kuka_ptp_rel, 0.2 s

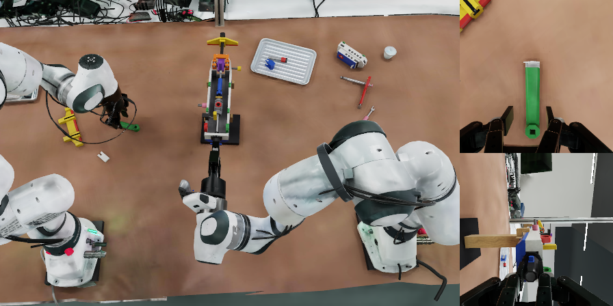R joints 91 35 5 -109 -83 81 55, 222 39 233, 100 -8 0, 0 0 100, 23. L joints 28 18 -40 -143 31 155 -110, 444 402 46, 1 1 -100, 95 -32 0, 51. Camera -271 20 1221, 43 -2 -90, -4 -100 0

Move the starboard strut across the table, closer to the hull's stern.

R: GRIP(0.0)
L: PTP_REL {A1 -1.27, A2 1.33, A3 1.65, A4 0.35, A5 1.95, A6 0.76, A7 -1.43}
L: GRIP(51.7)
